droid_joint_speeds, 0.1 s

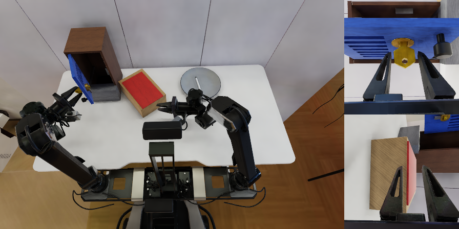R joints 36 123 -43 -68 46 -90, 306 33 98, 15 98 -15, 17 13 98, 29. L joints 37 101 -24 -77 -73 89, 337 390 187, 82 -57 1, 0 -1 -100, 40. Camera -158 -27 858, 49 0 -87, -1 -100 -1

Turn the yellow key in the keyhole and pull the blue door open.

[0.00, 0.00, 0.00, 0.00, 0.00, 0.00, 0.70, 0.00, -0.07, -0.03, 0.11, 0.00, 0.12, 0.58]
